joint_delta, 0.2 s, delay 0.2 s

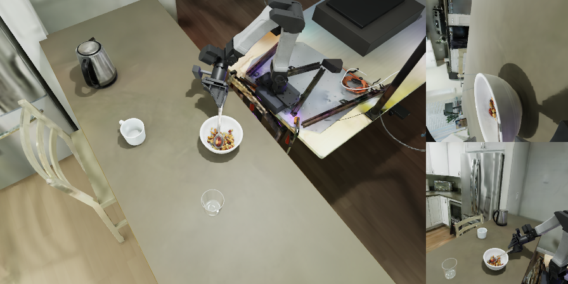R joints -38 88 36 -5 -61 35, 299 -30 94, 75 52 -41, -32 -25 -91, 48. Camera 772 551 1094, -30 -40 -86, -80 60 0

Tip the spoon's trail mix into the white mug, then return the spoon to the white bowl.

R507501501508519503499
